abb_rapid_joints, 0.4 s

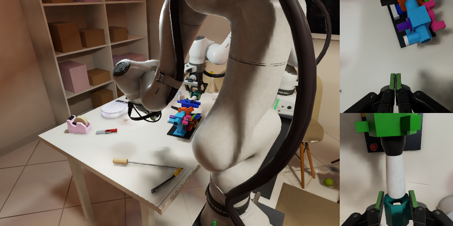R joints 45 15 -6 -127 -3 140 -57, 431 -143 107, 2 -6 -100, 98 19 1, 41. L joints -20 -3 2 -148 -61 145 132, 435 266 155, 9 -55 -83, -99 6 -14, 0. Camera -104 936 642, 49 -73 -48, -83 -55 -1
T_ROB_R: MoveAbsJ [44.9,15.4,-5.5,-126.5,-2.8,140.3,-57.4], vmax, fine, tool0;
T_ROB_R: g_MoveTo 41.1;
T_ROB_L: MoveAbsJ [-20.1,-3.0,1.9,-147.5,-61.4,145.4,131.8], vmax, fine, tool0;
T_ROB_L: g_MoveTo 0.0;

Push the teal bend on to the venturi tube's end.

T_ROB_R: MoveAbsJ [44.9,16.2,-4.7,-126.0,-1.2,141.4,-58.4], vmax, fine, tool0;
T_ROB_R: g_MoveTo 0.4;
